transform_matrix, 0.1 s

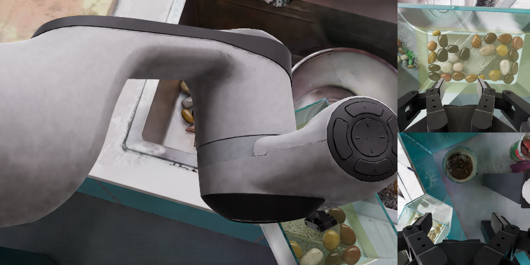R 333 -306 500, -1 -1 -100, -100 0 1, 85. L 479 -110 337, 5 4 -100, -47 -88 -6, 49. Camera 297 -77 1031, 24 17 -96, 59 -81 0
right matrix: 0.002 -1.000 -0.006 0.333 -1.000 -0.002 -0.014 -0.306 0.014 0.006 -1.000 0.500; gripper: 0.085
left matrix: 0.882 -0.468 0.049 0.479 -0.470 -0.882 0.038 -0.110 0.025 -0.056 -0.998 0.337; gripper: 0.049

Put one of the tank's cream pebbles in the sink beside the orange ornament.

left matrix: 0.882 -0.468 0.051 0.483 -0.470 -0.882 0.038 -0.112 0.027 -0.058 -0.998 0.320
